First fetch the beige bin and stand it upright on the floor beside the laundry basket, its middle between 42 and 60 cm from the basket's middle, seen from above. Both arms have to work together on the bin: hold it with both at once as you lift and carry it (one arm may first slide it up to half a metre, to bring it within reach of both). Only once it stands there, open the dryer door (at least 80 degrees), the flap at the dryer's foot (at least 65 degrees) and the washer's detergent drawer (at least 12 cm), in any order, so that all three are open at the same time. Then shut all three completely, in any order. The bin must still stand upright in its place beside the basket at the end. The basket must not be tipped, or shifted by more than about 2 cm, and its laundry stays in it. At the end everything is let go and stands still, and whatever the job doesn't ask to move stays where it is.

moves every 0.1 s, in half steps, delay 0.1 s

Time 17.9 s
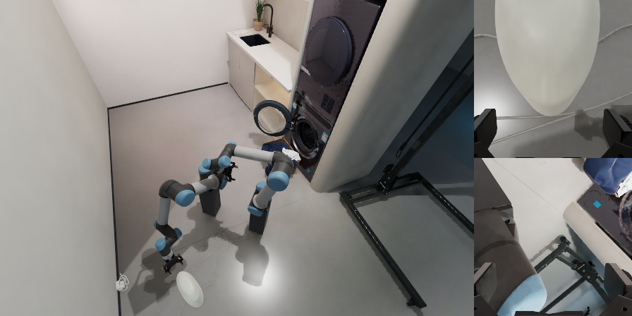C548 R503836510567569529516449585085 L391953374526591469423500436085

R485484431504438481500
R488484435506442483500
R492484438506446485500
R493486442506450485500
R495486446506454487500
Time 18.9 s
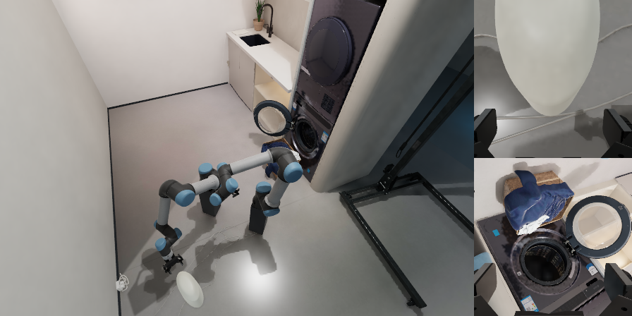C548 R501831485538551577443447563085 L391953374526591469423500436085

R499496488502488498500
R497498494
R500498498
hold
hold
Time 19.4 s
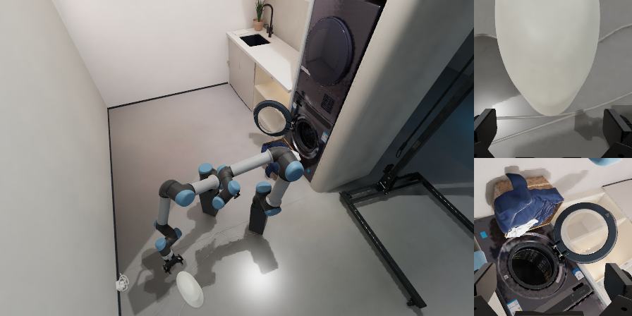C548 R501830482534549580438447558085 L391953374526591469423500436085

hold
R493500495500502502500
R476504485501502508500
R450510468500504518500
R423520447499506528500
R398530426500510536500
R379542404499512542500
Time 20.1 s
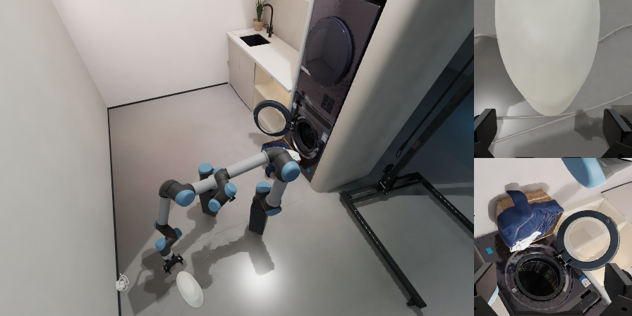C548 R491833475530553579447440560085 L391953374526591469423500436085

R365554382498514549500
R356570361494516553500
R351588339493520557500
R353608321489522560500
R359626302485524560500
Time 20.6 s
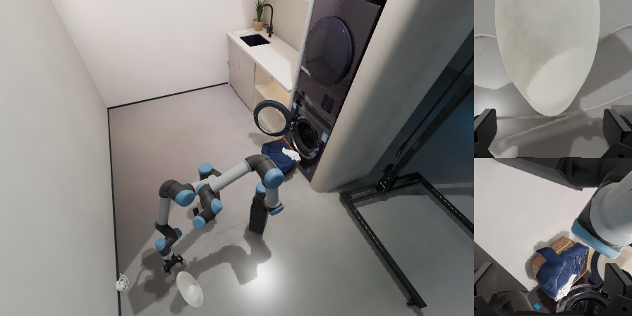C548 R459848445515565574484428567085 L391953374526591469423500436085

R371644288481526559500
R386660278479528557500
R405674272477528555500
R428684273474530554500
R451692278470530550500
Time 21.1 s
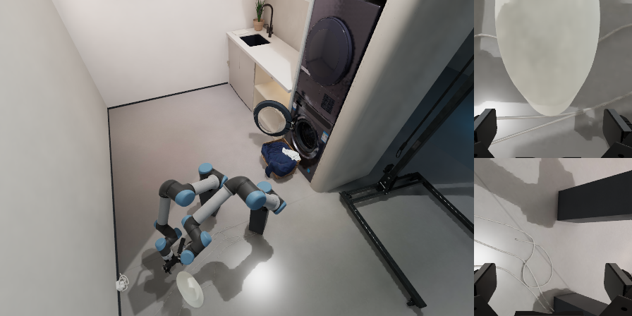C548 R432883395495579561531443576085 L391953374526591469423500436085

R472694288467530544500
R492692302468528538500
R508684322470528532500
R523674344471526528500
R530656365471522524500
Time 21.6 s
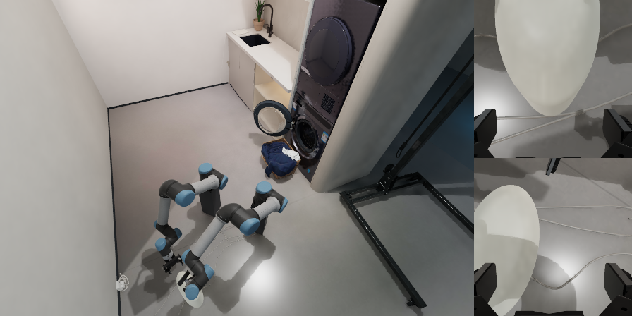C548 R428926349480588543562477575085 L391953374526591469423500436085

R535638389474518519500
R534612415480516515500
R529584440485512510500
R518552464491508505500
R508524485
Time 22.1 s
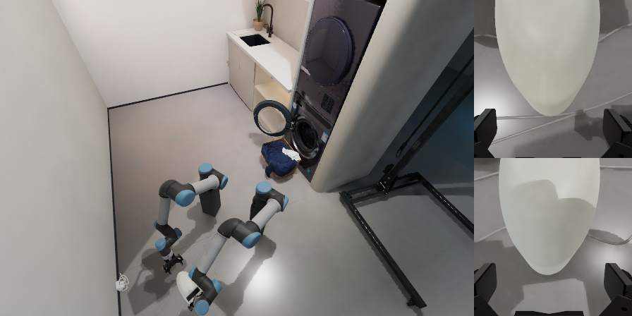C548 R434951327473591531573499568085 L391953374526591469423500436085

R504510498
R502504500
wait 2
R502506502
R500504502
hold
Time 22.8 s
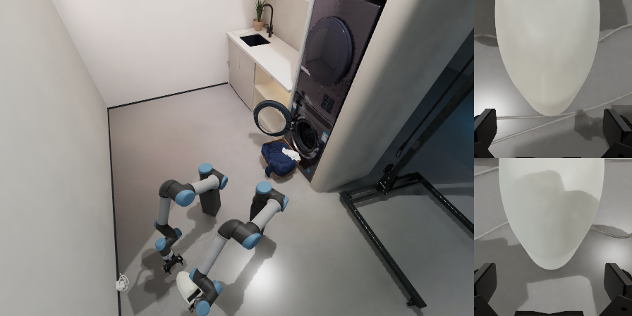C548 R435953326473591530574500567085 L391953374526591469423500436085

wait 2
R498512502 L502512498
R496524502 L504524498
R495534505 L503534496500498500500
R495532505 L506534497
R493532505 L505536495
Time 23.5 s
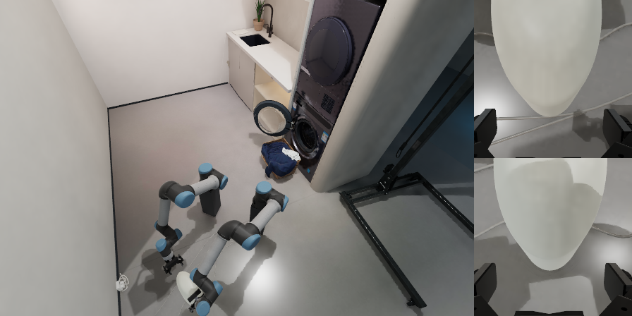C548 R435958327473591530574500567085 L391957374526591469423500436085

R492530503 L508536497
R490530503 L507536495502498500500
R492530503 L508536497
R493530505 L507538495
R493530505 L508540497500498500500
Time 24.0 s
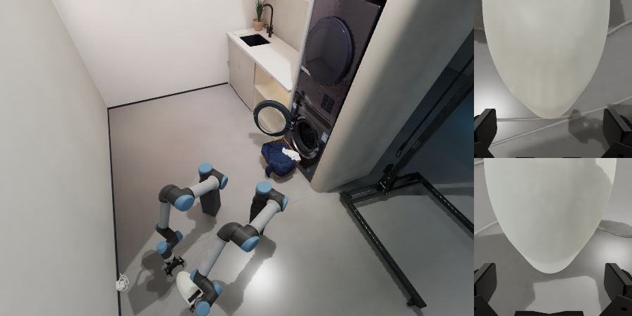C548 R434965327473591530574500567085 L392964373526591469424500435085

R491530505 L508538497
R490530503 L508538497
R490530503500502500500 L508538497500498500500
R492530503 L509540495
R492522503 L508530497
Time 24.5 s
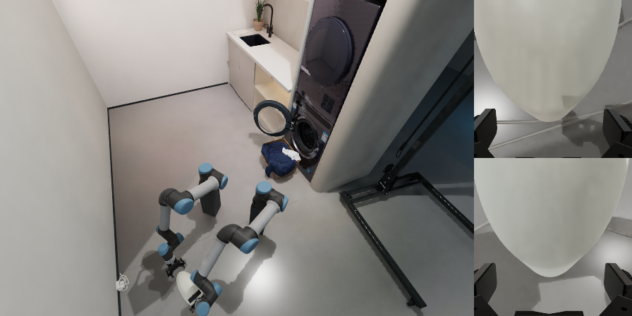C548 R433972328473592530574500567085 L392971372526591469425500434085

R493518507 L511524495
R489514509 L511522493
R487512512500500502493 L513520490502498498493
R487508510500500500493 L513516490502498498493
R491504507500500500493 L511510495500498500494
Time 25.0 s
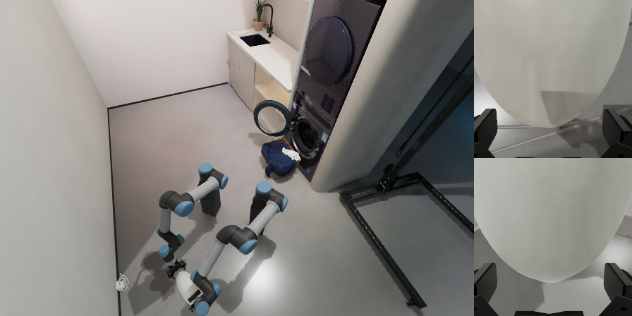C548 R432976330473591530575500567081 L394975371527591469425500434082

R493502507 L510508497
R495500507 L508506497
R493500507 L512508497
R493498507 L512506497
R491496507 L510506497
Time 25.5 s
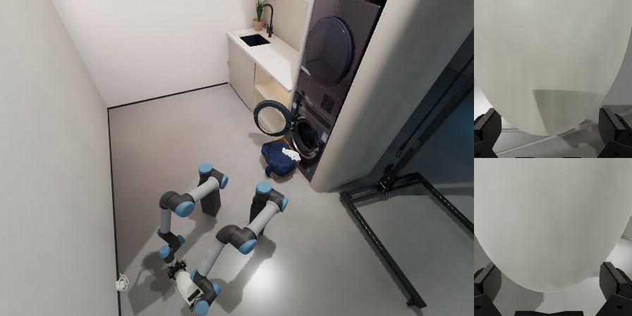C548 R431977330473592530574500567078 L394976370527591469425499434079

R491496507 L510504497
R487492508502502502500 L509502495
R485492508 L509500493
R485492508 L509498493498498498500
R485492508 L509496493
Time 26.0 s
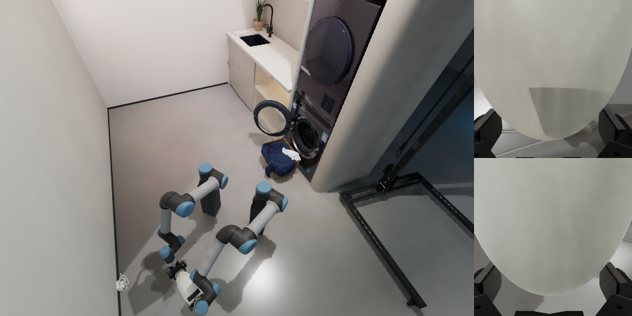C548 R430977331473591531575500567078 L395976370527591470425500434079

R485490510 L509496491
R483488512 L509494491
R481488512 L511492491
R479484513 L511490491
R479482513 L511488489
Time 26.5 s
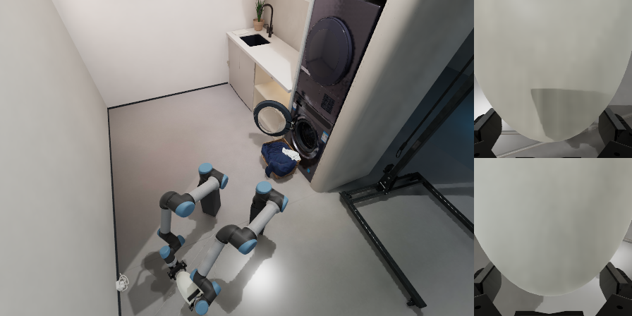C548 R431977331473591531574499567078 L395975370527591470425500433079

R482476514502504504500 L515482494
R484472516500506504500 L520478498496502499500
R486464518500506504500 L522470499
R486456516500506502500 L522466499496502499500
R486454516500506502500 L520462498498502500500
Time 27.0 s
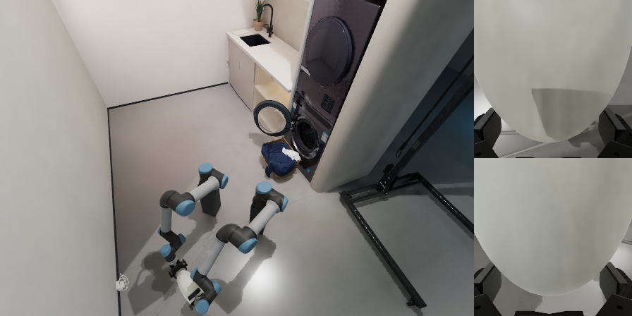C548 R432975332474591531576499566078 L397973371527591469424500435079

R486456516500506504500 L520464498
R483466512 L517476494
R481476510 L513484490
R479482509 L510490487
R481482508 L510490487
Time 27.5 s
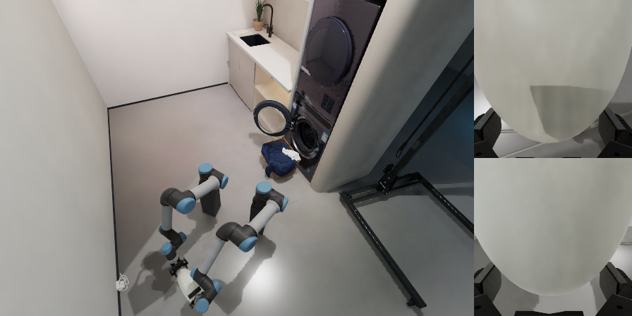C548 R432971333474591532577500564078 L398969373526591469423500436079

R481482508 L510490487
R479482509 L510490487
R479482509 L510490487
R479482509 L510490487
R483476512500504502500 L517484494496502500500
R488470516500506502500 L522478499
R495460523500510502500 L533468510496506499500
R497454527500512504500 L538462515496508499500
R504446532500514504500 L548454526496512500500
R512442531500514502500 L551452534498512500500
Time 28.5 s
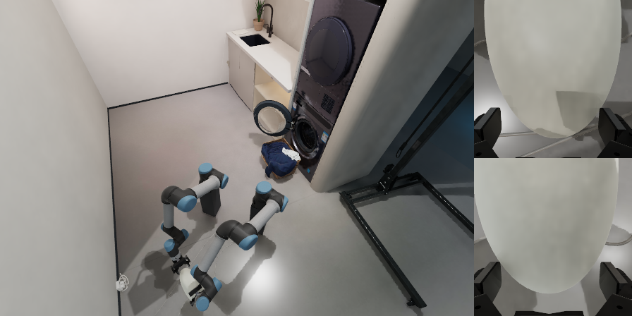C548 R434966337476591533580499560078 L403964376525591466420500440079

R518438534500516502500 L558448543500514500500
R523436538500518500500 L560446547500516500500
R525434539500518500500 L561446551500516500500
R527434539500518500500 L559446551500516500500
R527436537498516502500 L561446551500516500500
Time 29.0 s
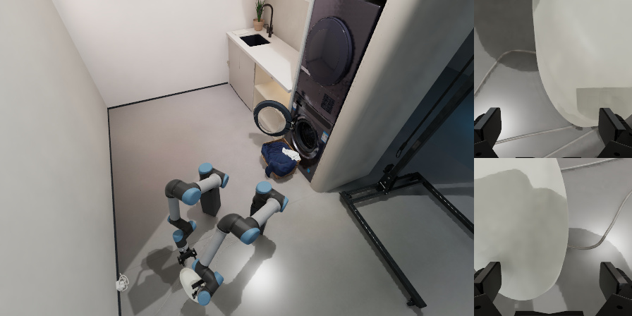C548 R441955345480591537587499549078 L416952387520591463413499450079

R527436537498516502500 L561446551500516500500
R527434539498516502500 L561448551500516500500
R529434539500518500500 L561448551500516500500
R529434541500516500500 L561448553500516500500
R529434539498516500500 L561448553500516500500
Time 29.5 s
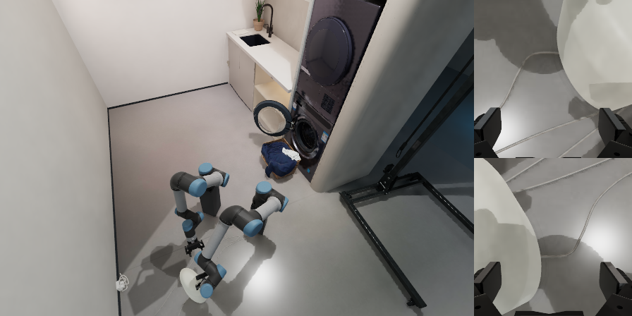C548 R448943354485591540593499537078 L429940399515591461407499462079

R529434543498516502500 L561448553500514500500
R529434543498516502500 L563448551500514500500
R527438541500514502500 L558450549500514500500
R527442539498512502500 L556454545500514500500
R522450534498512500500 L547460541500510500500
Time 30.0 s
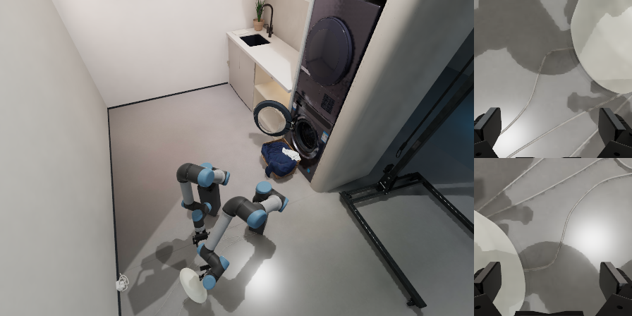C548 R456931364490591541596499526078 L442928411511591459404499474079

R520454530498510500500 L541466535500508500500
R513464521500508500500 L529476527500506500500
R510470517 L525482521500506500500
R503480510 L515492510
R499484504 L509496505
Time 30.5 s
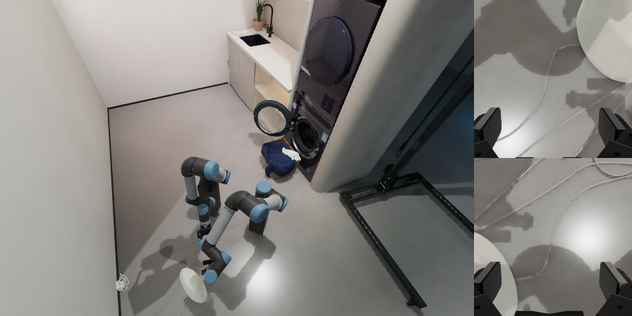C548 R460924370492590542598499521078 L449921417508591458402499480079

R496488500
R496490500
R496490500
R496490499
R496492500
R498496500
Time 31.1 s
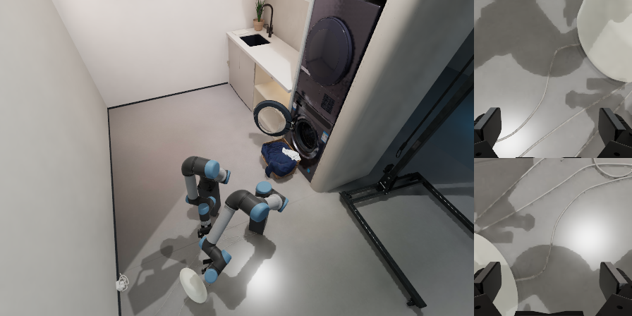C548 R460923370492591542598499520078 L450921417508591458402499480079

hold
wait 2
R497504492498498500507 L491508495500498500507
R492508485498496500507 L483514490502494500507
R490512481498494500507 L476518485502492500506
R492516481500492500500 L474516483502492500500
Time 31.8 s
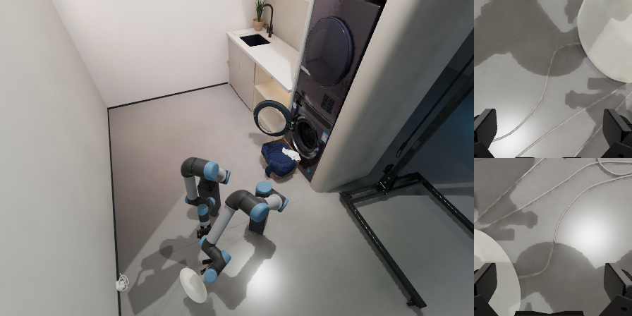C548 R459923369491591540598500522085 L448923417509591459403499478085

R494518481500492500500 L474516483500494500500
R494520481500492500500 L474516483502494500500
R494520481500492500500 L474516483502492500500
R496518486500492498500 L478510485500494500500
R496520486500492498500 L478510485500494500500
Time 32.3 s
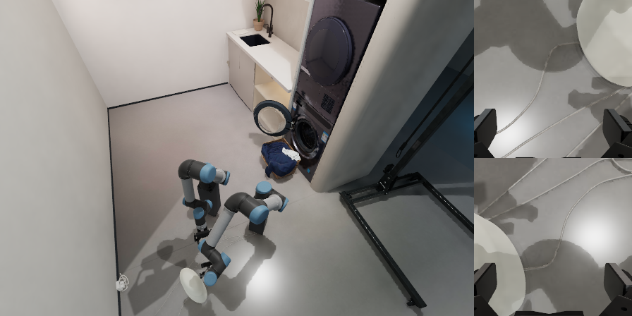C548 R457925364488591539596501527085 L443926414511592461404500472085

R494522485500494498500 L476512485500494500500
R492524481502494500500 L472514481500492500500
R492524481502492500500 L472514481498494500500
R494524483502492500500 L471514479498494500500
R494526483502492498500 L472514481500494500500
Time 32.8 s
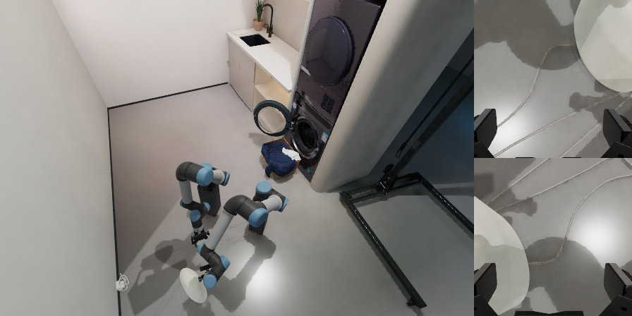C548 R455928361486591538595501533085 L438929410513591462406500467085

R494524483502492498500 L472514481500492500500
R497522488502494498500 L480510486
R499520488500494500500 L480510484498494500500
R496522486500494500500 L476510485500494500500
R496524482500492500500 L470514482500492500500
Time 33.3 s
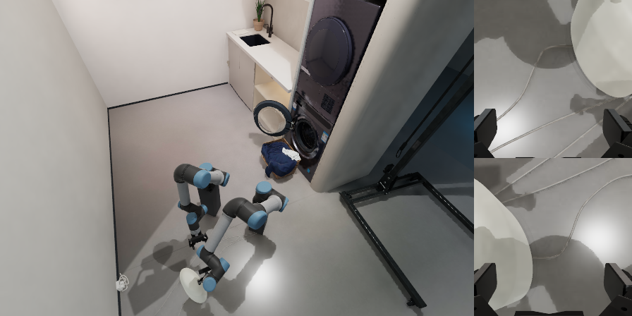C548 R453931357485591537593500537085 L434932407515591463407500462085

R494526483502492500500 L472514481500494500500
R496524482502492500500 L471514479498494500500
R494524483502492498500 L472514481498494500500
R496522486502494498500 L476512485500494500500
R496524486502494498500 L476512485500494500500
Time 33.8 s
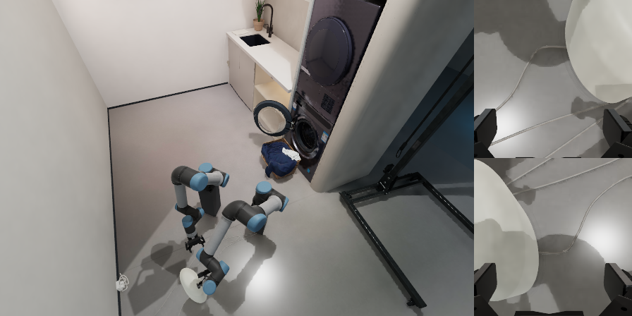C548 R451934353482591537591500542085 L428935404517591463409500457085

R496524486502492500500 L475512481500494500500
R496526484500492500500 L471514479498492500500
R496524486500492500500 L472512481500492500500
R496524486502492498500 L472512481500492500500
R494524485502492498500 L472514481500494500500
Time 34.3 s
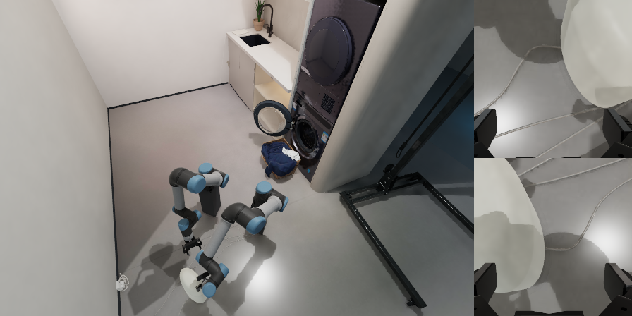C548 R449937350480591535588501547085 L423938400519592465412500452085

R494526485502492500500 L472514481498494500500
R497524488 L476512485
R499524488502494500500 L476510485500494500500
R496524486502494498500 L474512483500494500500
R496524484502492498500 L471514479500492500500
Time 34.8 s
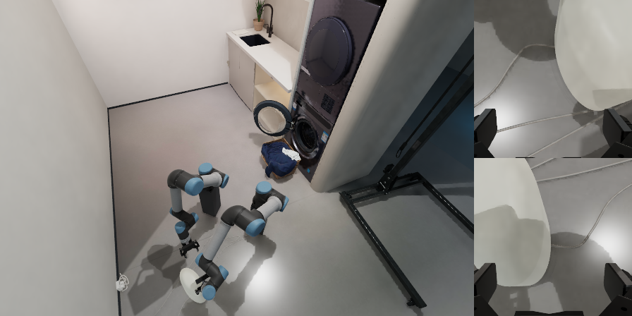C548 R447940347479591535586501551085 L418941396521592466414500448085

R496524486500492498500 L471514479500494500500
R498526486500492500500 L472514481500492500500
R496526486502492500500 L472512481498494500500
R496526486502494500500 L474512483498494500500
R497524488502494498500 L473512481500494500500
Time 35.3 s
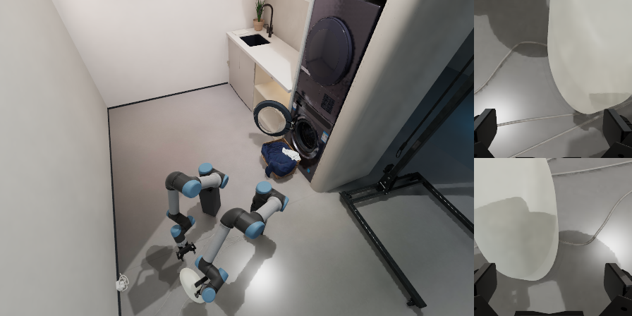C548 R446943343476591533583501556085 L413944392523591467417500443085

R497524488500492498500 L472514481500494500500
R496526486502492498500 L471514479500494500500
R496526486502492500500 L472514481498494500500
R498526486502492500500 L472512481500492500500
R499524488502492500500 L474512483500492500500
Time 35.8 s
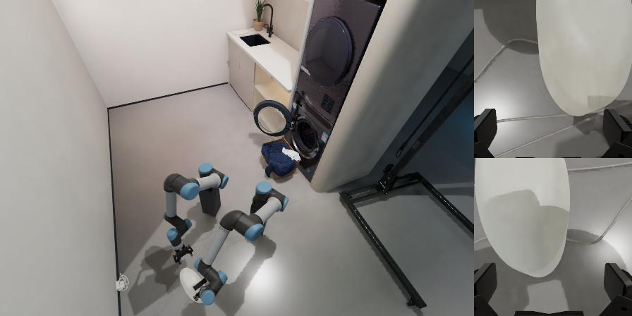C548 R444946340475591532580501561085 L408947389524592468420500439085

R499524490502494498500 L476512483500494500500
R499520494 L480508488
R501520494500496498500 L482508488498498500500
R499520494 L482506488500496500500
R499522494502494500500 L480508486
